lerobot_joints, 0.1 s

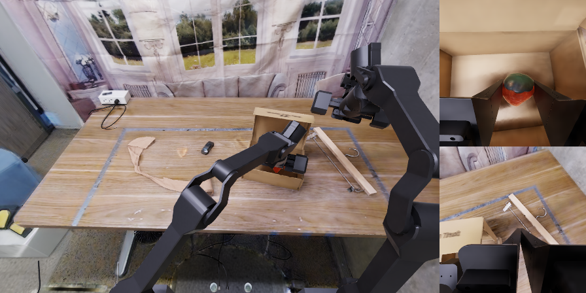R joints -5 105 111 -60 10 14, 459 -321 254, 57 -23 -79, -39 -92 -1, 0. L joints -46 145 129 -42 -11 -23, 452 -166 47, 50 -24 -83, -34 -94 6, 36. Camera -47 26 653, 69 3 -72, 2 -100 -2
{"right_j1.pos": -5.3, "right_j2.pos": 104.6, "right_j3.pos": 110.5, "right_j4.pos": -59.5, "right_j5.pos": 10.2, "right_j6.pos": 14.4, "right_grip.pos": 0, "left_j1.pos": -45.7, "left_j2.pos": 144.8, "left_j3.pos": 129.2, "left_j4.pos": -42.5, "left_j5.pos": -11.3, "left_j6.pos": -23.4, "left_grip.pos": 41}

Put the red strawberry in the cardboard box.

{"right_j1.pos": -5.7, "right_j2.pos": 104.5, "right_j3.pos": 110.5, "right_j4.pos": -59.5, "right_j5.pos": 9.8, "right_j6.pos": 13.8, "right_grip.pos": 1, "left_j1.pos": -45.7, "left_j2.pos": 146.2, "left_j3.pos": 129.1, "left_j4.pos": -40.7, "left_j5.pos": -11.3, "left_j6.pos": -23.6, "left_grip.pos": 23}
